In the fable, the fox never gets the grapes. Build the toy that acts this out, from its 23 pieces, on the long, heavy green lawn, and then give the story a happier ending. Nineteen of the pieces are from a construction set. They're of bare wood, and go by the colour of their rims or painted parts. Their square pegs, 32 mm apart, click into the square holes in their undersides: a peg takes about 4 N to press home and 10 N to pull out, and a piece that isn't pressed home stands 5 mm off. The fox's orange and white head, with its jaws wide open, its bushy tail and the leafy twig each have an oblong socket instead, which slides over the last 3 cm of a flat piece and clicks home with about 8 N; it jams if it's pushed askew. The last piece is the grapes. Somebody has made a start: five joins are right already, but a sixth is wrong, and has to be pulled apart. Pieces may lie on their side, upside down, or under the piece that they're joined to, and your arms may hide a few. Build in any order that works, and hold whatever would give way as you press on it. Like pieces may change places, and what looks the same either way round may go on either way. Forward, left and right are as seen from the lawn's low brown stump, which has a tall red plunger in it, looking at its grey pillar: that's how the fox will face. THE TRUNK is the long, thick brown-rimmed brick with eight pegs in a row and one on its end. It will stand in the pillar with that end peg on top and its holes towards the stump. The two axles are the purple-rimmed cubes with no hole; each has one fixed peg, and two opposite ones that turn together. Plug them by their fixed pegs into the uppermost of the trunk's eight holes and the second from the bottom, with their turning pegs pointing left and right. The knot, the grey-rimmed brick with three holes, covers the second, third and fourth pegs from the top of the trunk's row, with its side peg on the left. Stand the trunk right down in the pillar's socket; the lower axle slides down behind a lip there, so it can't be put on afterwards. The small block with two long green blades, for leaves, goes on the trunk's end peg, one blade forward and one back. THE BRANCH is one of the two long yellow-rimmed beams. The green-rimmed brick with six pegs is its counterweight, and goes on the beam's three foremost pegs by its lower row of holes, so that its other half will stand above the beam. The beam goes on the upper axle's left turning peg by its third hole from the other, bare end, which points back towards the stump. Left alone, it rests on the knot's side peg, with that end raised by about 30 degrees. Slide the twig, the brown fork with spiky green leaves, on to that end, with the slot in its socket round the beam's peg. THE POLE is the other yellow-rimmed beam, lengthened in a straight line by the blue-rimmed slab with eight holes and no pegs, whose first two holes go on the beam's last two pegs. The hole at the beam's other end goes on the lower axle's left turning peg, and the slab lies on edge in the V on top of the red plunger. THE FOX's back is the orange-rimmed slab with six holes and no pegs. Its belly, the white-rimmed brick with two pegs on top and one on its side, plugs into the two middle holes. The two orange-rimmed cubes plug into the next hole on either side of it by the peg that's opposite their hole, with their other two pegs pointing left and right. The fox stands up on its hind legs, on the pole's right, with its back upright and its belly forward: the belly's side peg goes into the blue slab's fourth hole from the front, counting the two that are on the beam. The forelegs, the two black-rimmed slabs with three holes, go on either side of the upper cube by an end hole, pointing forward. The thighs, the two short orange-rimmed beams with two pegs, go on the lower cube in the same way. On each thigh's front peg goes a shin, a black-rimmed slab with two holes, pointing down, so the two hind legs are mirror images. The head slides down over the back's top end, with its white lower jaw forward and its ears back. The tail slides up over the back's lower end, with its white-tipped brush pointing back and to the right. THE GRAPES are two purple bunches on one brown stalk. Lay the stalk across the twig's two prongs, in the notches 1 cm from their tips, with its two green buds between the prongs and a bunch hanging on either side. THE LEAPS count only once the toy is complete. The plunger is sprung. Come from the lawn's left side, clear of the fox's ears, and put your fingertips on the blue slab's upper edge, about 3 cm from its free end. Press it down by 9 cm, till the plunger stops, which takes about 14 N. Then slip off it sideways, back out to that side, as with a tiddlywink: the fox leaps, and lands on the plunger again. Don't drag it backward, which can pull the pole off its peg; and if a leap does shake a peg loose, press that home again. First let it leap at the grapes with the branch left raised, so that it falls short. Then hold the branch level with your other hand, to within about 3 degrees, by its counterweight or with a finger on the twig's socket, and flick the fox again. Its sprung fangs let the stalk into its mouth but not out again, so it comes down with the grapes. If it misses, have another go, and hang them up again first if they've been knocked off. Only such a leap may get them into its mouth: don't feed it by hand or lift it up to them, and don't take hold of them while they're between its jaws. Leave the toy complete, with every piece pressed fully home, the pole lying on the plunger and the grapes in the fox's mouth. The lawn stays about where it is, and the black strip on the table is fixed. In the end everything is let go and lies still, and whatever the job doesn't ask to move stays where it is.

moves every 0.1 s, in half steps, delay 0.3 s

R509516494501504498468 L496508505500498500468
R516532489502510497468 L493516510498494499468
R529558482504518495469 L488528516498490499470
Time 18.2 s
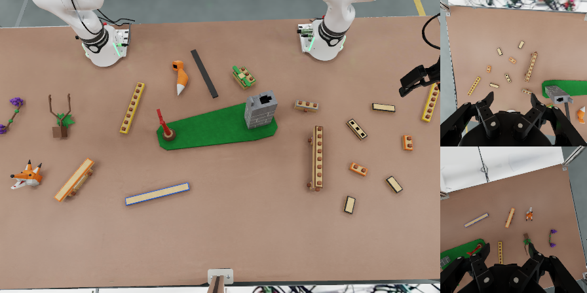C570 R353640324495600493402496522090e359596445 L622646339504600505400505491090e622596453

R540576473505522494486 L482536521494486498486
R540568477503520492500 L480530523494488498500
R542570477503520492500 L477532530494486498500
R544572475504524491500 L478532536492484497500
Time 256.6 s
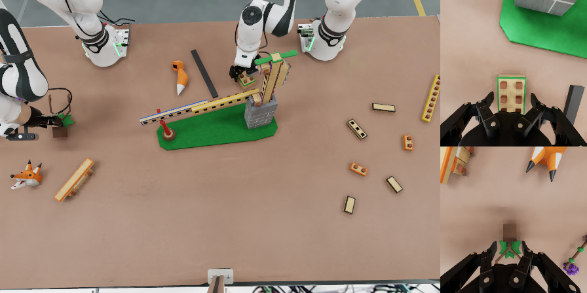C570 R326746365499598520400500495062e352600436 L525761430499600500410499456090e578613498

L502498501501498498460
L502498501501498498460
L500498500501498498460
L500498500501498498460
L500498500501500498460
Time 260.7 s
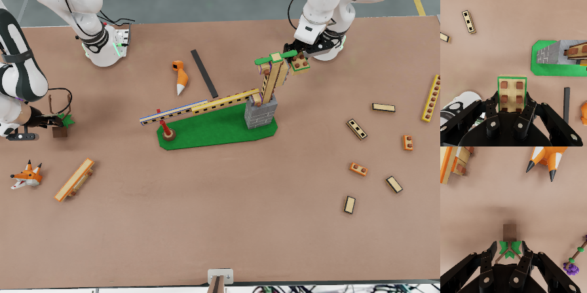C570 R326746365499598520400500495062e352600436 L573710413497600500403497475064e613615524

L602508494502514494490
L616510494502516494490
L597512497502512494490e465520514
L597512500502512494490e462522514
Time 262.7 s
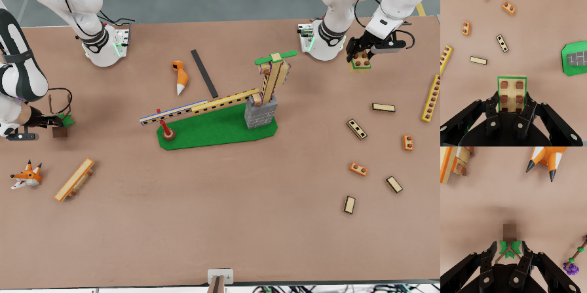C570 R326746365499598520400500495062e352600436 L625705409497600499400497496064e606621529

L546518499504508495490e473480470
L540520500505506494490e474480471
L536520499505506494490
L530520497505506494490
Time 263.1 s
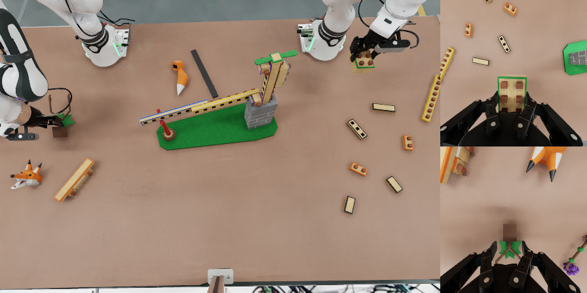C570 R326746365499598520400500495062e352600436 L628704409497600498400497498064e605621528

L527520498505506494490
L524520498505506494490
L524520498505506494490
L524520498505506494490
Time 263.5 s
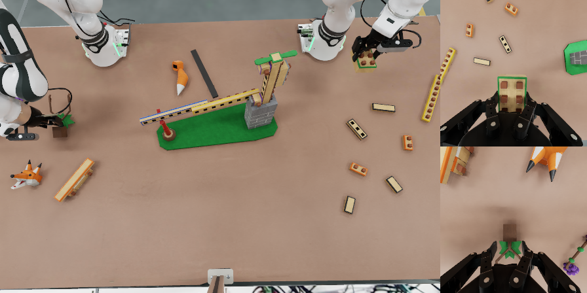C570 R326746365499598520400500495062e352600436 L630704410497600498400497498064e604620528

L524520498505506494490
L524520498505506494490
L521518498505504494490
L516514499504502495490
L510508500
L506502499
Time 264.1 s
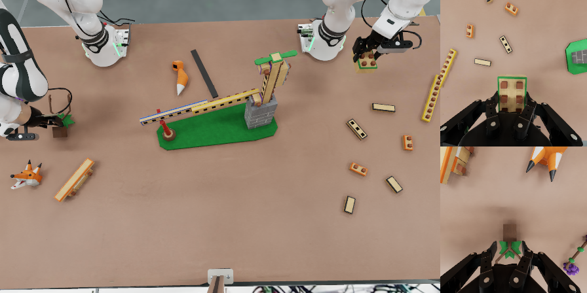C570 R326746365499598520400500495062e352600436 L631705409498600498400498500064e603620527

hold
hold
hold
hold
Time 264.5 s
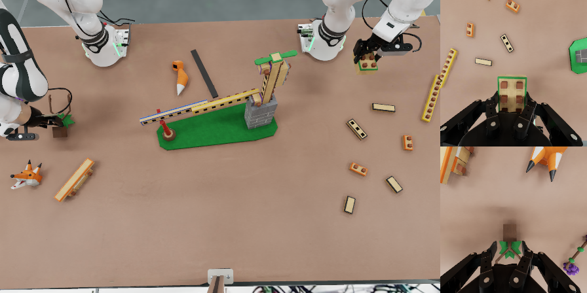C570 R326746365499598520400500495062e352600436 L632707409499600500400499501064e602618525

hold
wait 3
L530498500500504500490
L560496497500506500490
L582496497500508503490
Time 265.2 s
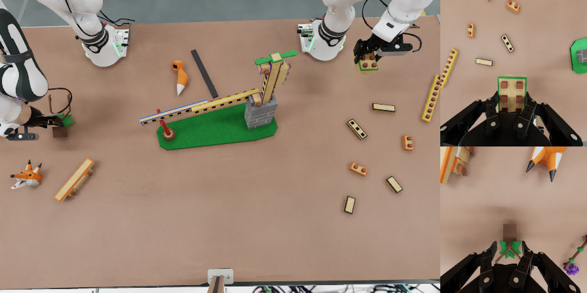C570 R326746365499598520400500495062e352600436 L633707409500600500400500501064e602618525

L566498495501506506490
L568498493502508507490
L573496489504508505490
L584494491504510505490
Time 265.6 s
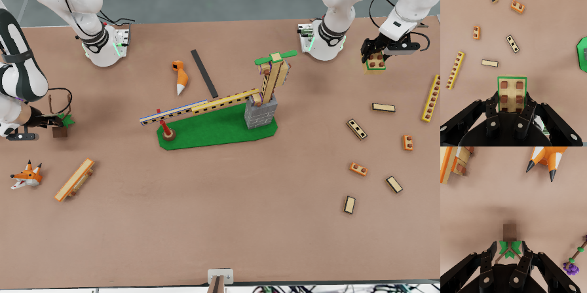C570 R326746365499598520400500495062e352600436 L641707409502600499400502504064e600617523

L564496491504508505490
L570496490504508505490
L576498489502508504490
L587496490502510504490
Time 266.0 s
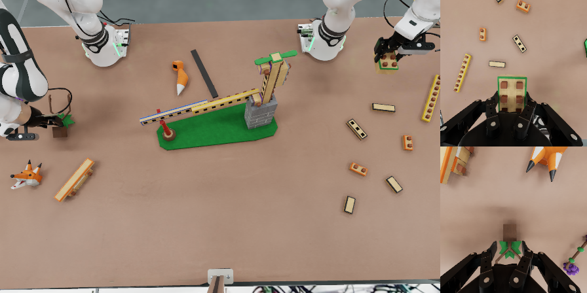C570 R326746365499598520400500495062e352600436 L653706409502600499400502509064e600612517

L569498491501506506490
L573498492501506506490
L579498491502508504490
L589498491502510504490
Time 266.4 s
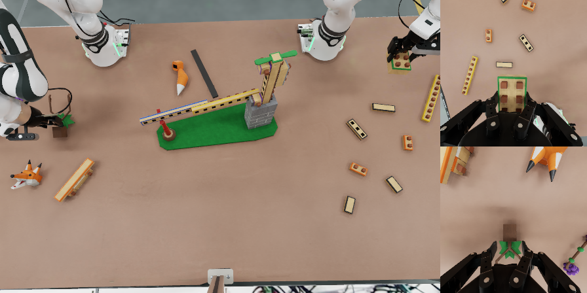C570 R326746365499598520400500495062e352600436 L664706409502600499401502515064e603607510

L570500493502506504490
L575504493503506502490
L580506493503508502490
L592506494503510502490
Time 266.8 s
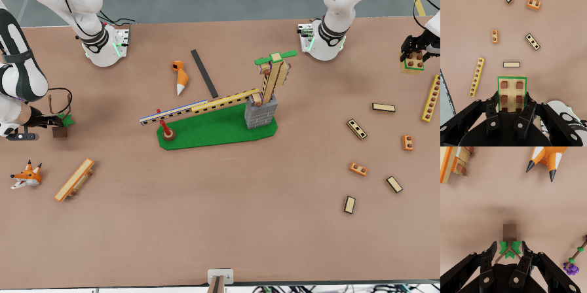C570 R326746365499598520400500495062e352600436 L675705408501600499402501519064e607603504

L574506495502506504490
L576516499503506502490
L579526501503506502490
L588532506503508502490
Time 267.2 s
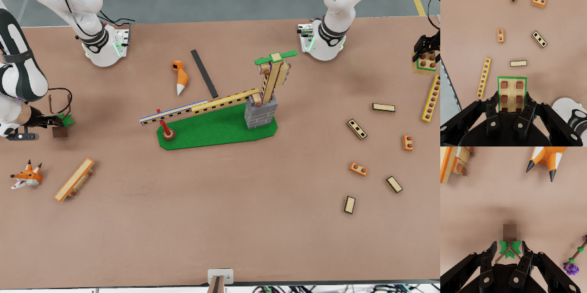C570 R326746365499598520400500495062e352600436 L686705408501600499403501524064e613599497

L570528507503506502490
L571532508503506502490
L574536508502506501490
L582542511502508501490
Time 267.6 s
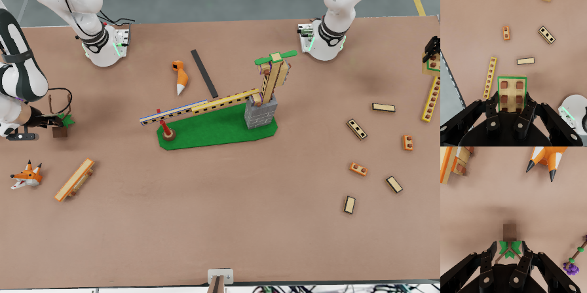C570 R326746365499598520400500495062e352600436 L697708408500600499404501528064e619597490

L564534508
L564538508502504504490
L566540505500504503490
L570542503499504504490
